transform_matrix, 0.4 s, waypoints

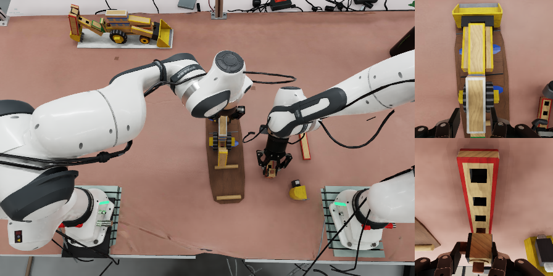R 135 -200 49, -69 9 -72, -11 -99 -2, 43. L 300 -9 210, -1 0 -100, -2 -100 0, 44. Camera -49 27 1057, 31 3 -95, 0 -100 -3
right matrix: 0.718 -0.112 -0.687 0.135 -0.065 -0.993 0.094 -0.200 -0.693 -0.023 -0.720 0.049; gripper: 0.043
left matrix: 1.000 -0.018 -0.005 0.300 -0.018 -1.000 0.002 -0.009 -0.005 -0.002 -1.000 0.210; gripper: 0.044

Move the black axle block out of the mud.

right matrix: 0.712 -0.113 -0.693 0.135 -0.065 -0.993 0.094 -0.200 -0.699 -0.022 -0.715 0.046; gripper: 0.002
left matrix: 1.000 -0.019 -0.006 0.301 -0.018 -1.000 0.011 -0.008 -0.006 -0.011 -1.000 0.210
